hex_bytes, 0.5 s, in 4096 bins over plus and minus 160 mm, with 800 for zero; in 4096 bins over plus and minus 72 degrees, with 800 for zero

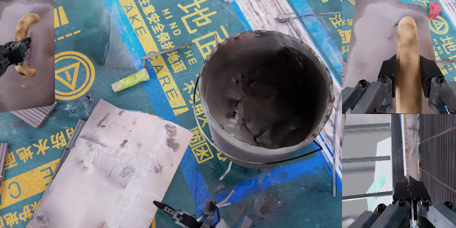R -37 1092 164, -86 4 51, 4 100 -2, 3. L -319 786 464, 13 64 76, 96 -26 6, 24. Camera 1176, 0 94 35, 100 0 0

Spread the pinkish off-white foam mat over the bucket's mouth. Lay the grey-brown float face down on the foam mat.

7D774D81480C7F4806FFF803800803800800800FFF
